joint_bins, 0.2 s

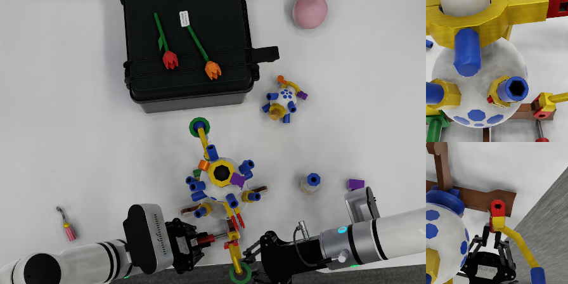R joints 11 109 -113 -58 99 72 48, 191 -23 121, -12 86 -49, -93 -27 -25, 14. L joints -16 -102 141 66 -97 -28 -271, 243 45 33, 18 -67 -72, -97 -24 -2, 13. Camera 160 27 977, 27 -1 -96, -5 -100 0

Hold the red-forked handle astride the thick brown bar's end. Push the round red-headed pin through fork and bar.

128 128 128 128 128 128 128 0 128 128 128 128 128 128 128 0
